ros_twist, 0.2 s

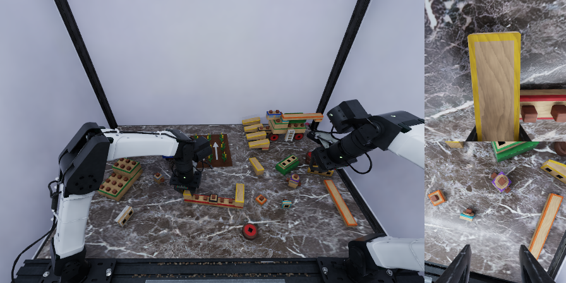R 241 -328 200, 39 11 -91, 27 -96 0, 43. L 250 101 46, -1 0 -100, -14 -99 0, 31. Camera -179 3 660, 76 1 -65, 0 -100 -1

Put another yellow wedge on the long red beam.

right_twist: {linear: {x: 0.000, y: 0.000, z: 0.000}, angular: {x: 0.00, y: 0.00, z: 0.00}}
right_gripper: {position: 0.043}
left_twist: {linear: {x: -0.014, y: 0.018, z: -0.056}, angular: {x: 0.09, y: 0.09, z: -0.02}}
left_gripper: {position: 0.000}
